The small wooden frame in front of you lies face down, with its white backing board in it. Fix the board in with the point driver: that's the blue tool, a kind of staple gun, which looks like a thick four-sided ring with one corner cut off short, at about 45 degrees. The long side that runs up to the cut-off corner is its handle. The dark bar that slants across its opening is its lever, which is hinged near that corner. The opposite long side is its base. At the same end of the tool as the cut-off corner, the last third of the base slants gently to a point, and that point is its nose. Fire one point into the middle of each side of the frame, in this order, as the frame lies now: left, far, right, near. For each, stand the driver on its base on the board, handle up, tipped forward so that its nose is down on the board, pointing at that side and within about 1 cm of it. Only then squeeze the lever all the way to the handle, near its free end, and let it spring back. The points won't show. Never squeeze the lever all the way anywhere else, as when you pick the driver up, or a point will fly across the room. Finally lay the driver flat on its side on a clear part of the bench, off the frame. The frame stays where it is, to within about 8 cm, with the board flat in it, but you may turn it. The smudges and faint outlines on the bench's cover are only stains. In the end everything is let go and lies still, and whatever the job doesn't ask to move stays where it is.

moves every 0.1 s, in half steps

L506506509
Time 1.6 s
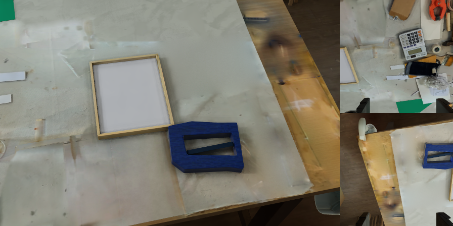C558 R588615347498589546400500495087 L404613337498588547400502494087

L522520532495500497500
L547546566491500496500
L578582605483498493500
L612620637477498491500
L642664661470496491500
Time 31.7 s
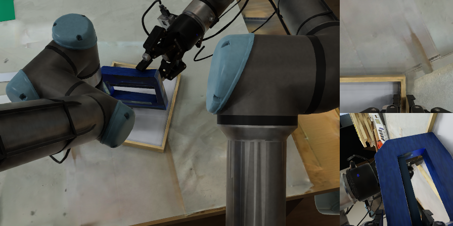C558 R497687390439524424545589492055 L467715377500600500402500521013

R507500497498498492490
R506500499
R506500499
R506500499
R506500499
R506500499
R503500499501500503490
R501500498503500507490
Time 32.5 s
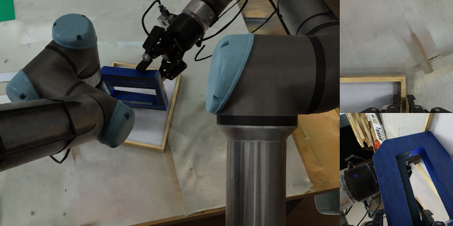C558 R498687390440525424547588492054 L467715377500600500402500521013

R498500499505500511490
R497498498505500513490
R494498498507500515490
R494498498506500516490
R494498498507500515490
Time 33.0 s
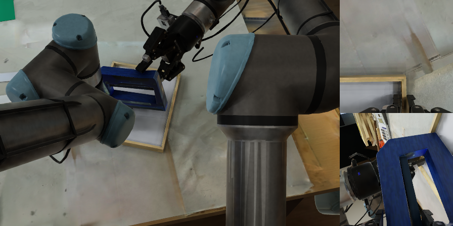C558 R497687389438523425540591495054 L467715377500600500402500521013

R496498499505500511490
R498498499503500507490
hold
hold
hold
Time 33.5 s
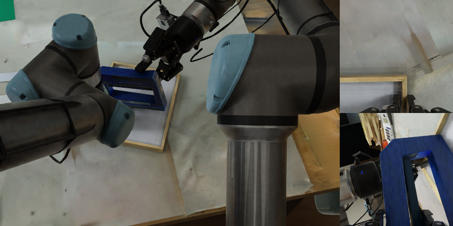C558 R496687389437522425537593496054 L467715377500600500402500521013

hold
R501502498498500496490
R501504498497500491490
R502506497495500487490
R502506497496500485490
R504506498497500483490
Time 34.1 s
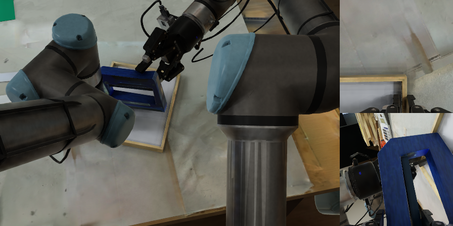C558 R497687389438522425540592495053 L467715377500600500402500521013

R504504498495500482490
R504504498495500479490
R504504498495500482490
R503504499496498488490
R501504498498498492490
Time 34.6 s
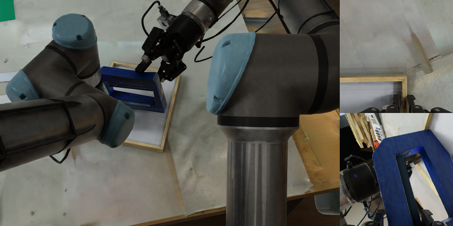C558 R497687389440526424548588492054 L467715377500600500402500521013

R501504498
hold
R503504499
R503504499
R502504501
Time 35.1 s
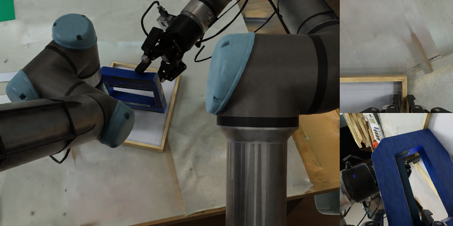C558 R497687389440526424549587492054 L467715377500600500402500521013

R501504498499500504514
R499506497499500509508
R497508493497500522524
R494510491495502533524
R491510492497508537524
